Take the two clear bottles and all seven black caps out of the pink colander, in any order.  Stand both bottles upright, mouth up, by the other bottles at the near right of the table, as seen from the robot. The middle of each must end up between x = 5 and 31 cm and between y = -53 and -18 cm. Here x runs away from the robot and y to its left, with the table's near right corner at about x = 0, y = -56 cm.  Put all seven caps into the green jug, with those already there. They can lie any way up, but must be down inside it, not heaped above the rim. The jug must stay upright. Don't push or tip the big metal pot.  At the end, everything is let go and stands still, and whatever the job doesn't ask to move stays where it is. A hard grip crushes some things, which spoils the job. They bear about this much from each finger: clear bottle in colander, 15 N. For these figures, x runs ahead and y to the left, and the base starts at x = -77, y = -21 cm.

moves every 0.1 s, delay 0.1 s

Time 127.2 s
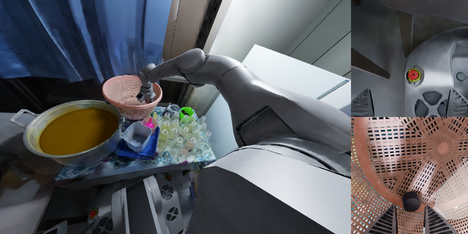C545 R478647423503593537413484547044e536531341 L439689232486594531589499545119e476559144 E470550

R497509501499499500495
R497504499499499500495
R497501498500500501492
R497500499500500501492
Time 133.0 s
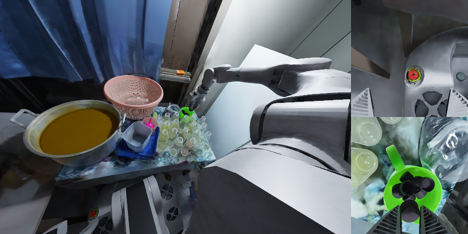C545 R569626408500598520440485579030e605514321 L439689232486594531589499545119e476559144 E470550

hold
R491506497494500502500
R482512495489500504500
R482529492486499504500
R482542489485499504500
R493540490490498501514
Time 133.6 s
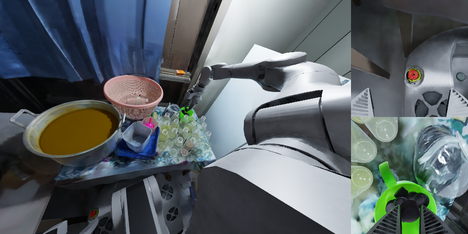C545 R560631408492599506442490581030e598516328 L439689232486594531589499545119e476559144 E470550

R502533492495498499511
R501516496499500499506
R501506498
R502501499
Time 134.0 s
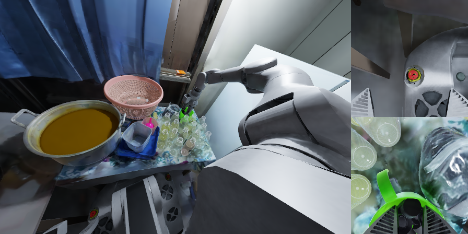C545 R558641406491600500441495581040e591522333 L439689232486594531589499545119e476559144 E470550

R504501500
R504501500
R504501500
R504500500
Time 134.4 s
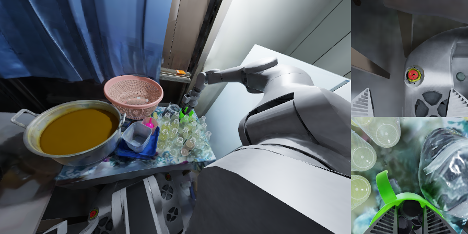C545 R558641406491600500441495581040e591521333 L439689232486594531589499545119e476559144 E470550

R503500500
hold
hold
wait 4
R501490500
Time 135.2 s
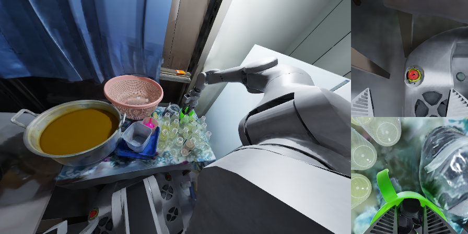C545 R559641406492600500441495581040e592521333 L439689232486594531589499545119e476559144 E470550

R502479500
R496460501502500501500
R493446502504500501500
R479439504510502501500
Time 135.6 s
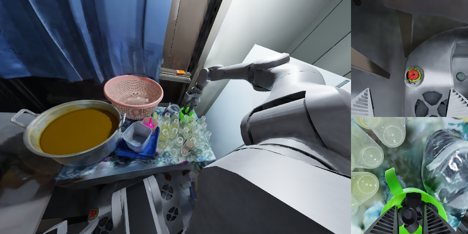C545 R560631404493600500441496581040e595517330 L439689232486594531589499545119e476559144 E470550

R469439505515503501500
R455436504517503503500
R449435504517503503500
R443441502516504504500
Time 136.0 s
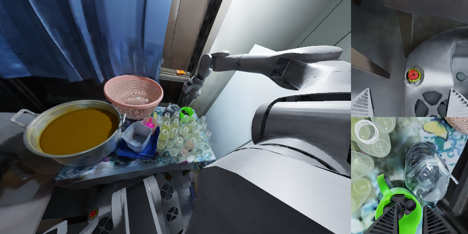C545 R549609405494598519444481581040e603508323 L439689232486594531589499545119e476559144 E470550

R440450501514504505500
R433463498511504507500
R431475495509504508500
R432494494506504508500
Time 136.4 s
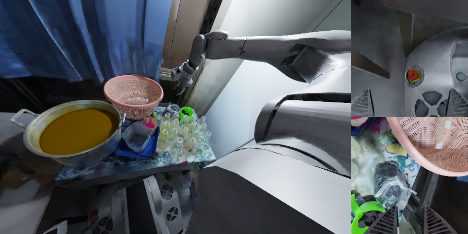C545 R524590406488592538453461579040e600501324 L439689232486594531589499545119e476559144 E470550

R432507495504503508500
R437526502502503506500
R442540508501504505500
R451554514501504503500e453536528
